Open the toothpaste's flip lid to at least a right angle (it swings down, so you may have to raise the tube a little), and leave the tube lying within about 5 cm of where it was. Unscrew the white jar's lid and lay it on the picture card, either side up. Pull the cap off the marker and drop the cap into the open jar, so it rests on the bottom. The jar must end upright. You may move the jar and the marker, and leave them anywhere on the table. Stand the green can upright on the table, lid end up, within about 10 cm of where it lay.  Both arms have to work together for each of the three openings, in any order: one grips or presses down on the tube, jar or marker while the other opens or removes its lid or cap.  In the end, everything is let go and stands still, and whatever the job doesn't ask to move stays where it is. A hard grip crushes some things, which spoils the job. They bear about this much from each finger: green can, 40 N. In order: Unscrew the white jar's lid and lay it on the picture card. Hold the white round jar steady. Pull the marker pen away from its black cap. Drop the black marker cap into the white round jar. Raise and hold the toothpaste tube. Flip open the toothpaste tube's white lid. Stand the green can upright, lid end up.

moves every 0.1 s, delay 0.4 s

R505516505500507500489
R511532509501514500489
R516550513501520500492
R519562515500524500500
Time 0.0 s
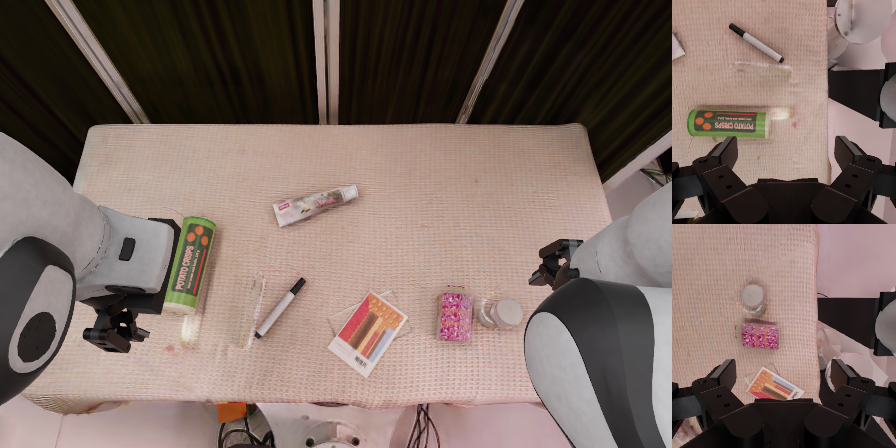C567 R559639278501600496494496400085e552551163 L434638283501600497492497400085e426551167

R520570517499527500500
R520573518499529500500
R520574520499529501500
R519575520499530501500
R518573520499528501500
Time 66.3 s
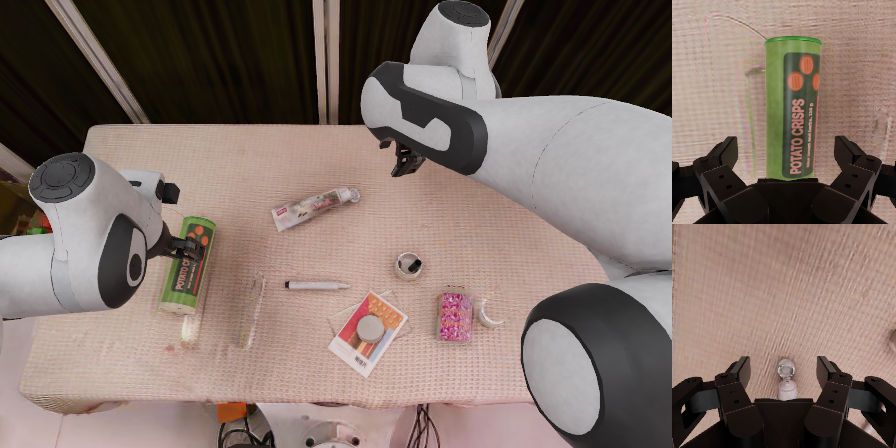C567 R521683364484598494530500405060e552573260 L419686314500600505600501490084e427546224

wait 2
L501508496
L501515493
L501523490
L500529490
L500533492
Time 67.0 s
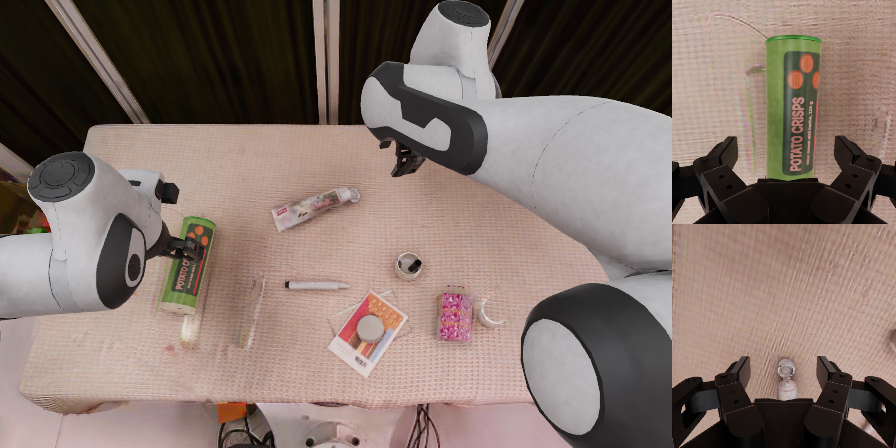C567 R521683364484598494530500405060e552573260 L419685313500600505600501490084e427546224

L499536494
L499536496501501501500
L499534498
L499530501
L499526503
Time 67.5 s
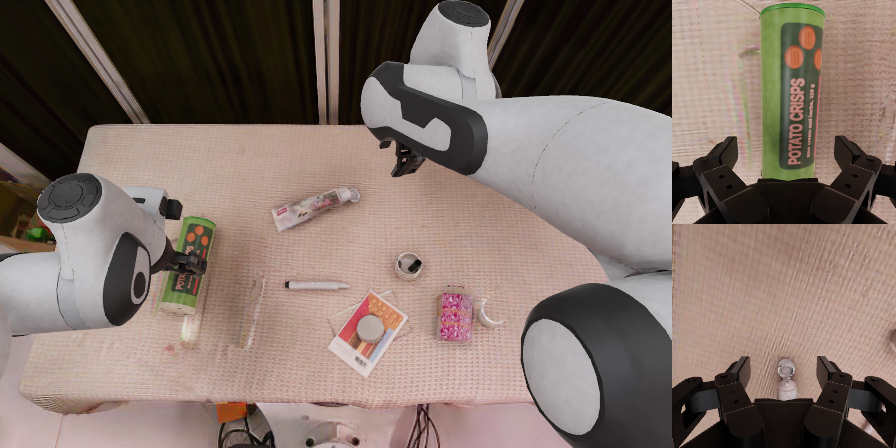C567 R521683364484598494530500405060e552573260 L419691308500600504600501491084e426547226

L499521505
L499517506
L500512507502500500481
L500510507502500500481
L500508507502500500464
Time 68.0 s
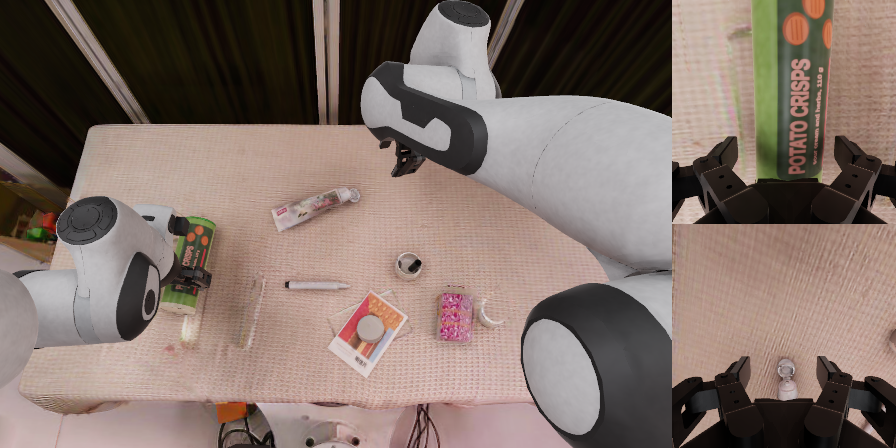C567 R521683364484598494530500405060e552573260 L419700305499600503599501490084e426549233

L500507507502500500474
L500507507502500500484
L500507507502500500485
L500507507502500500485
L500507506501500500485
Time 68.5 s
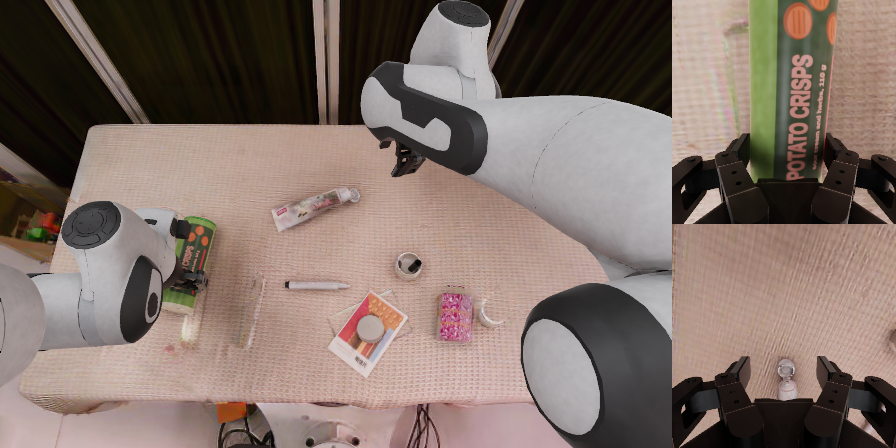C567 R521683364484598494530500405060e552573260 L419702305499600503599501490061e426550235

L500507504
L500507504
L500507504
L500507504
L500506504
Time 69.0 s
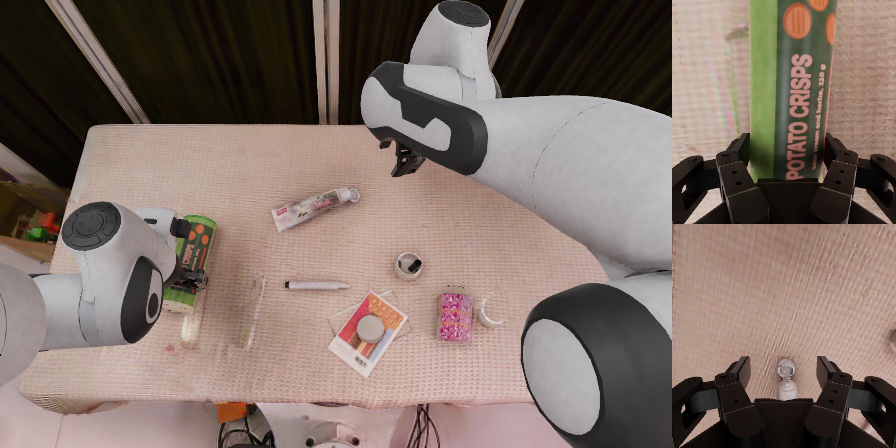C567 R521683364484598494530500405060e552573260 L419702306499600504599502490060e426550235

L500505504
L500501504
L500496504499501500490
L500488504496503501490
L500480503492505502490
L500470502485509503490
L501461501480511504490
L501454500476514506490
L500450500473516507490
L499451500471517508490
L498454500470518508490
L498460501470518509490
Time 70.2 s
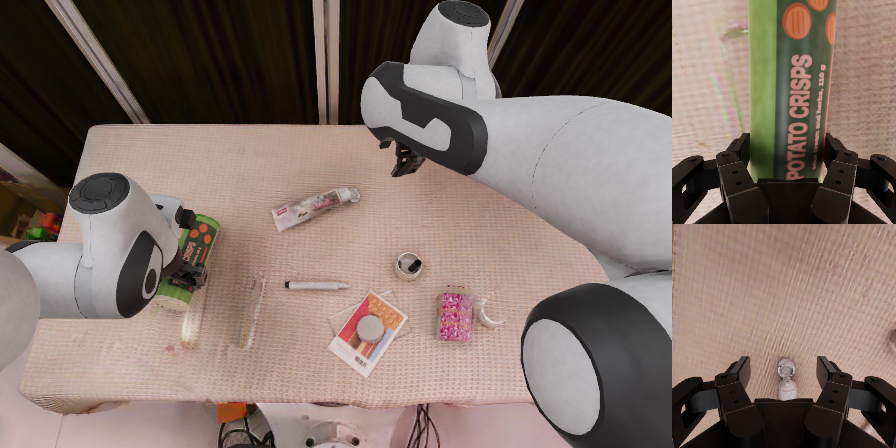C567 R521683364484598494530500405060e552573260 L419698306496599490598503482060e426549234

L499467502470518510490
L499473502470518512490
L499477503469518513490
L499479503469517514490
L500479504469517514490
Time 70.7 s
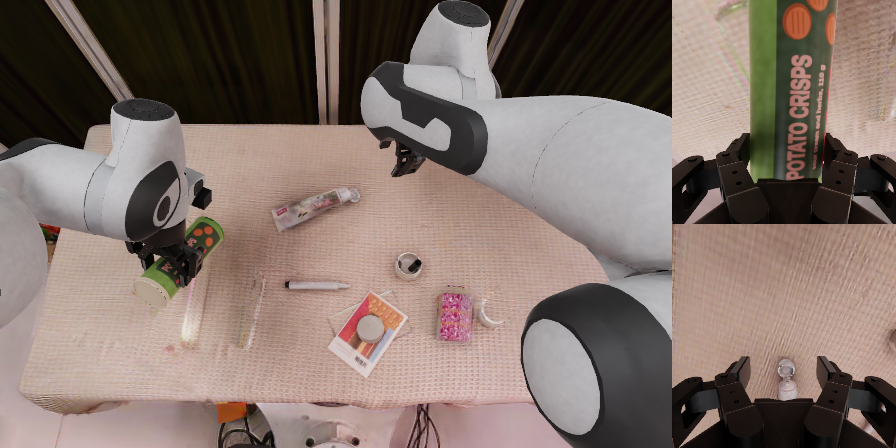C567 R521683364484598494530500405060e552573260 L419682304479589461592505462060e429550236

L499481504469514515490
L500482504469512516490
L500486504469509518490
L500489504469507520490
L500492504470505520490
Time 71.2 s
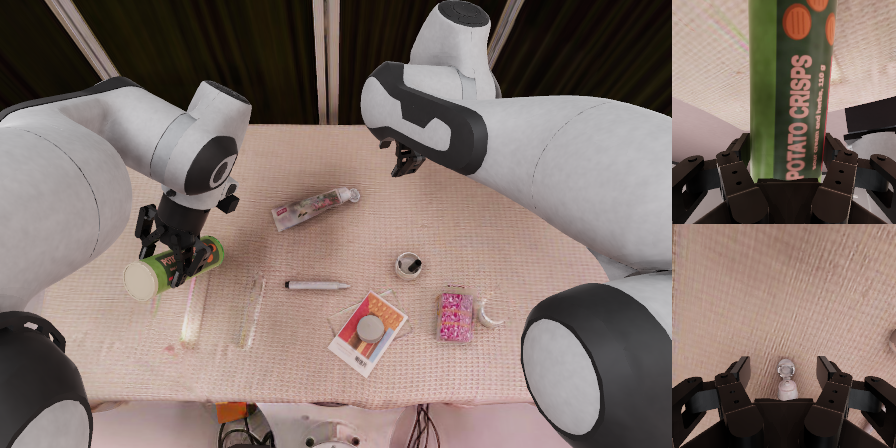C567 R521683364484598494530500405060e552573260 L418676303453565441581506441060e435558249

L501494505472504519490
L501495505476502516490
L501495505479501513490
L501494505484499508490
L500495505489499505490
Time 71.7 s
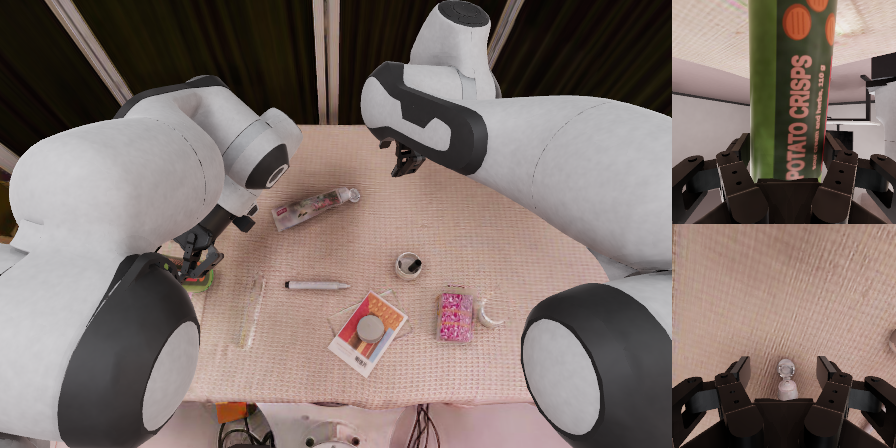C567 R521683364484598494530500405060e552573260 L418675303432529432572505430060e444573263

L499496504492498502490
L497496502494498500490
L497496501495497499490
L496496501495498499490
L497496501496498499490
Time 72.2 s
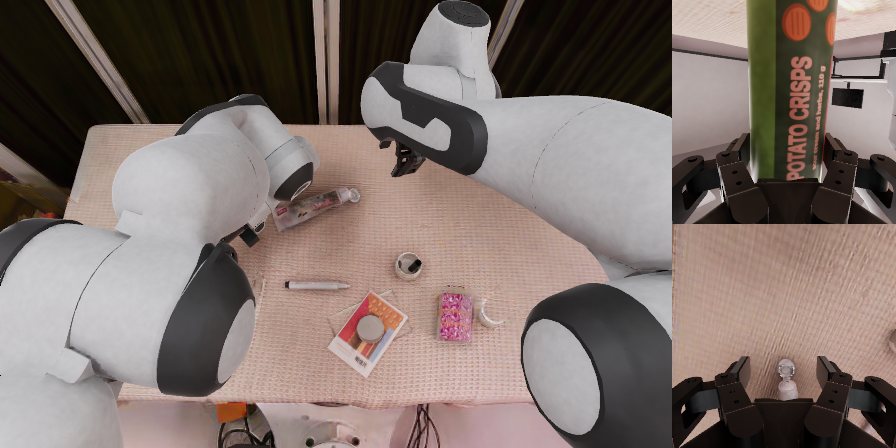C567 R521683364484598494530500405060e552573260 L418676303427507432569504427060e450586271

L497496501496498499490
L497496501496498499490
L497496501496498499490
L497496501496498499490
L498496500496498499490
L499496500497498499490
L501496499
L501496499
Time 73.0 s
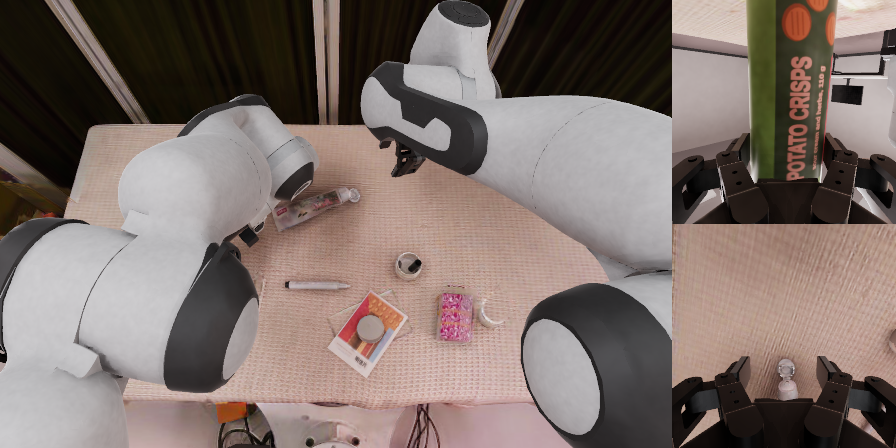C567 R521683364484598494530500405060e552573260 L418676304428505431569503428060e450588272

L502496498
L502496498
L502498498
L502500498
L501502498
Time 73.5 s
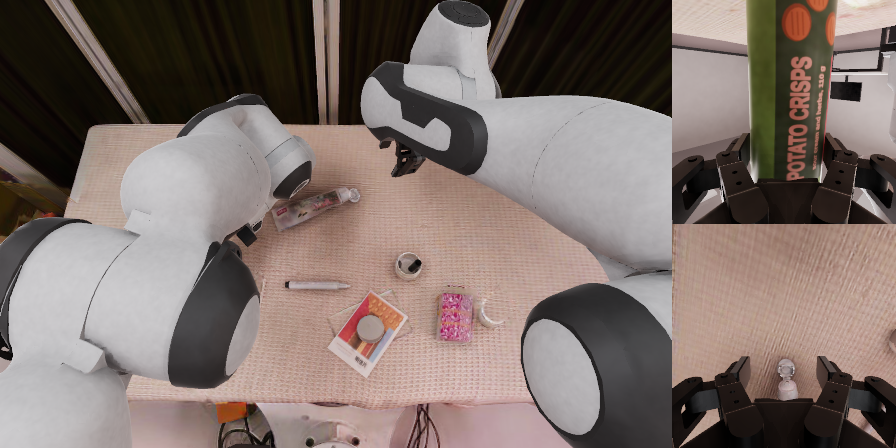C567 R521683364484598494530500405060e552573260 L417676304428504431570502428060e450589272

L501504498
L501506498
L501508498
L501508498
L501508498
L501508498499500498525
L501508497499500498525
L501508497499500498524
L501506498500500498515
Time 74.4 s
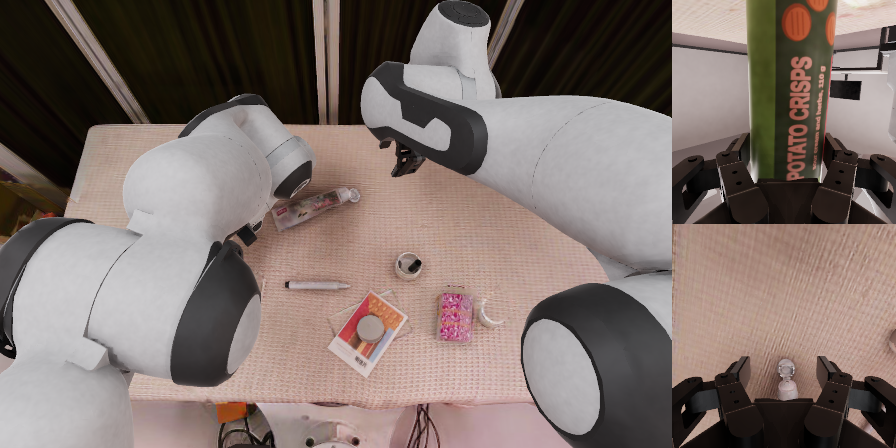C567 R521683364484598494530500405060e552573260 L417677304428503430570502428060e450590273

L501502500500499498505
L502499501
L502498501
L503498501
L503498500
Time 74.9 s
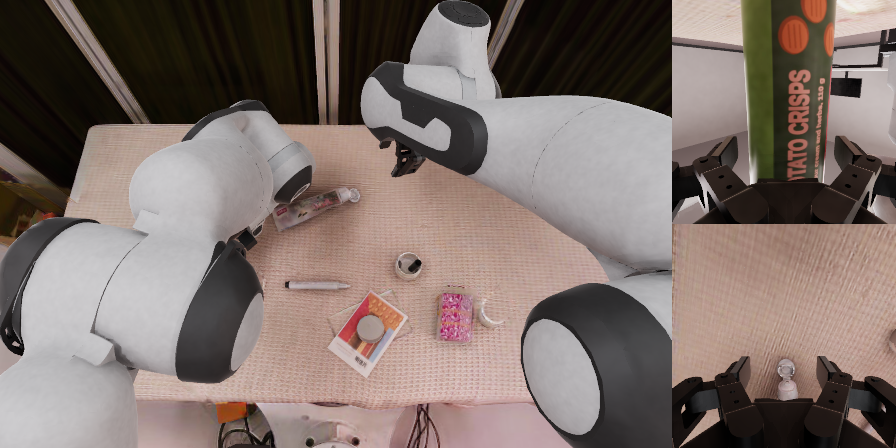C567 R521683364484598494530500405060e552573260 L417679303428502430570501428085e451591273

L503498499
L503498499
L503498499
L504498500
L504498501
L508497504
L511496507
L516492511
L521489514
L526484517
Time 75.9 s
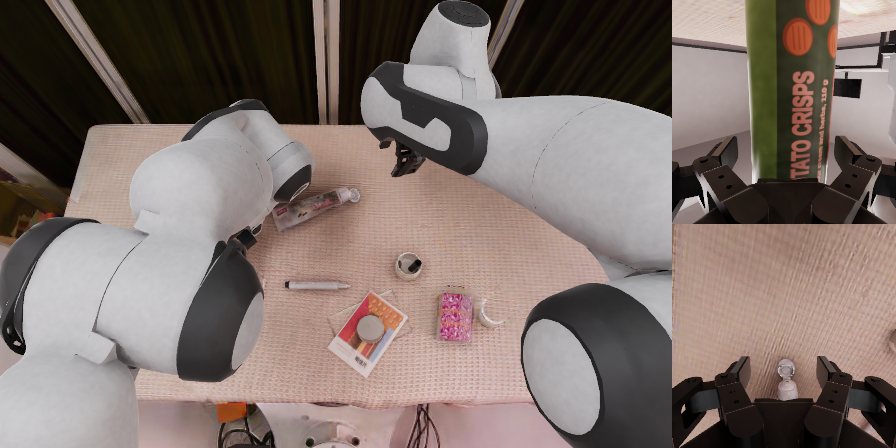C567 R521683364484598494530500405060e552573260 L417679304428502430570501428085e451592274

L528481519
L528480518
L526480517
L521484513
L516487510
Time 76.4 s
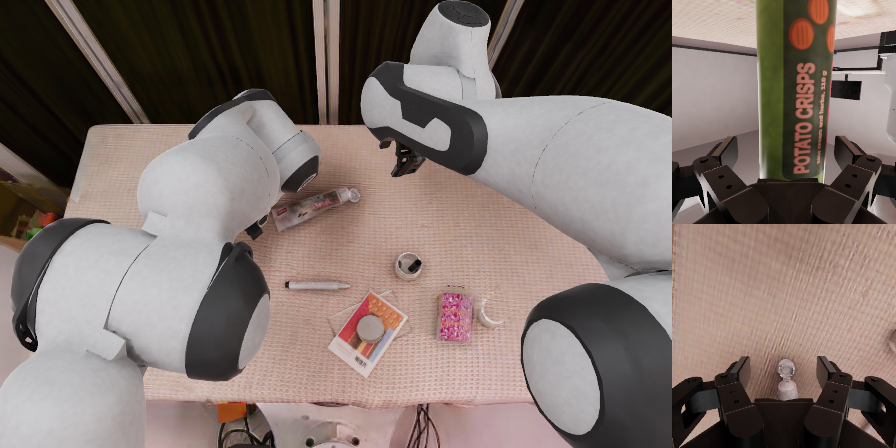C567 R521683364484598494530500405060e552573260 L421677309428503430570502428085e452594274

L511491505
L507494502
L505495500
L505495499
L505494499
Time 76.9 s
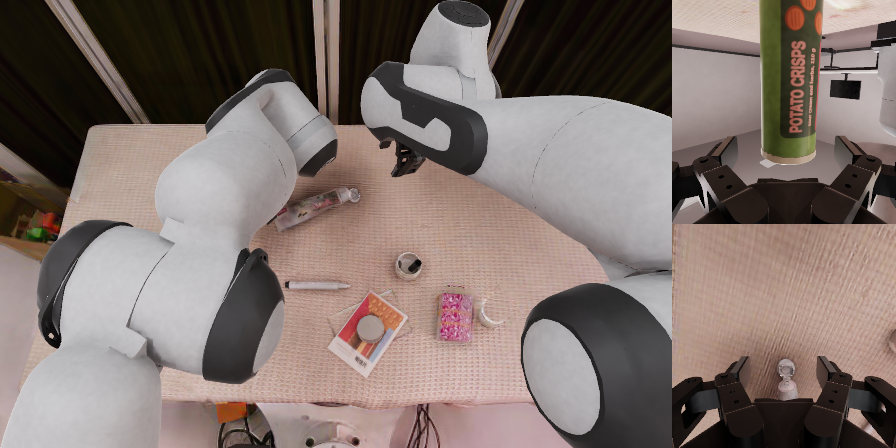C567 R521683364484598494530500405060e552573260 L427672314428504431570502428085e455597274

L505493499
L504494499
L504495499
L504496498
L504496498
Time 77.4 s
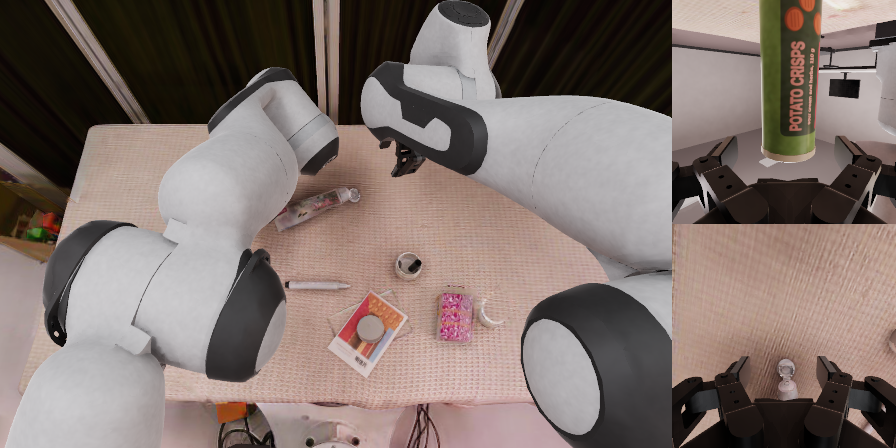C567 R521683364484598494530500405060e552573260 L428672315428503430570501428085e455598275

L504496498
L504496498
L504496498
L504497498
L503497498
L502498498
L501499498
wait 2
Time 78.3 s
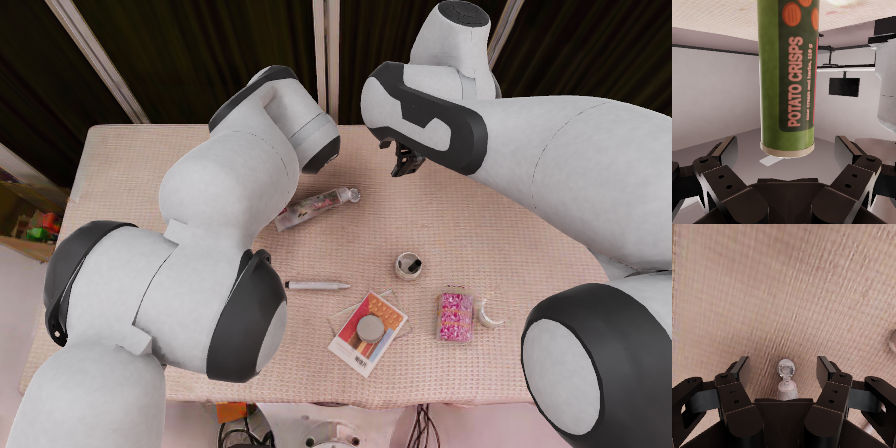C567 R521683364484598494530500405060e552573260 L428671315429503430570500429085e455598275

hold
hold
hold
hold
hold
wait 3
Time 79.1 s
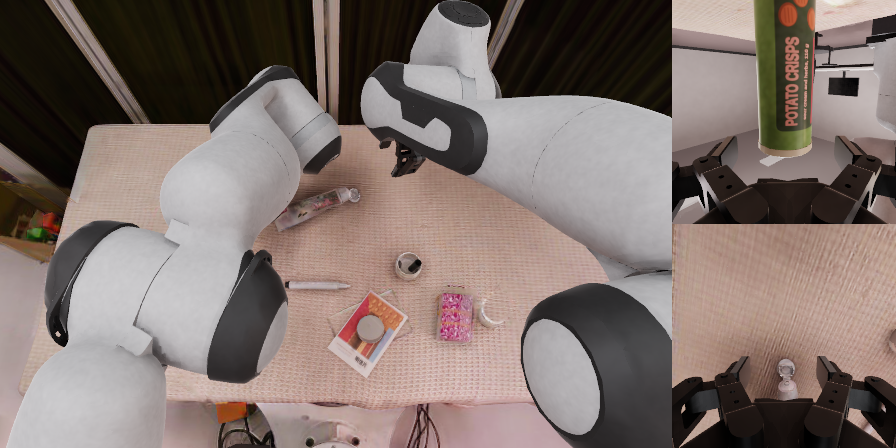C567 R521683364484598494530500405060e552573260 L429671315429503430570500429085e455598275

hold
hold
hold
hold
hold
hold
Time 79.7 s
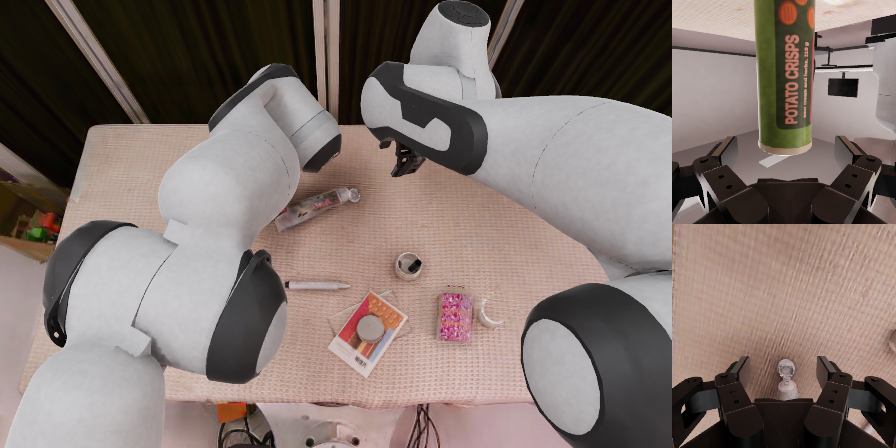C567 R521683364484598494530500405060e552573260 L429670315429503430570500429085e455598274

hold
hold
hold
hold
hold
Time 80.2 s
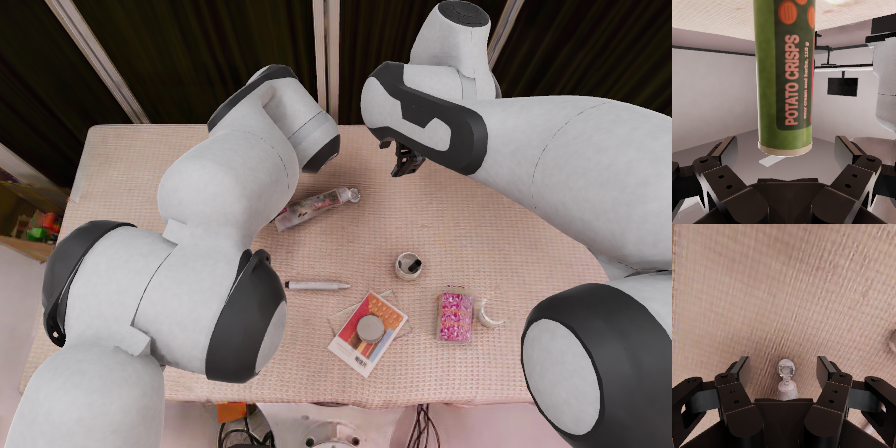C567 R521683364484598494530500405060e552573260 L429671314429503429571500429084e455598274

hold
hold
hold
hold
hold
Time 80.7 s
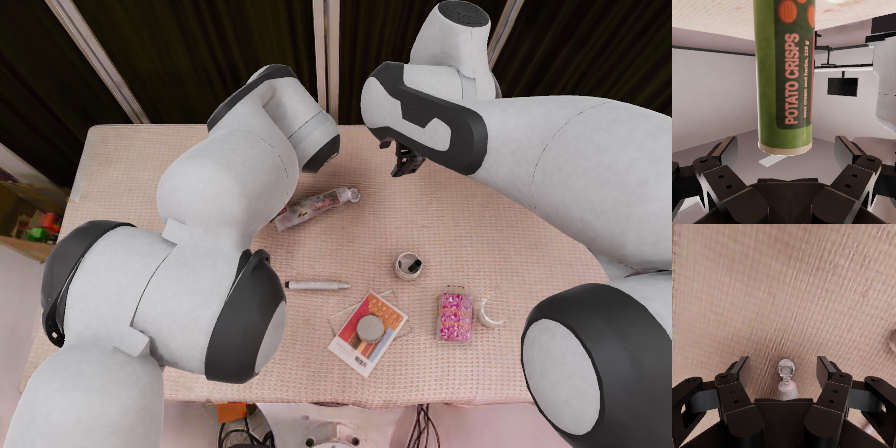C567 R521683364484598494530500405060e552573260 L429670314429503429571500429084e455597274

done
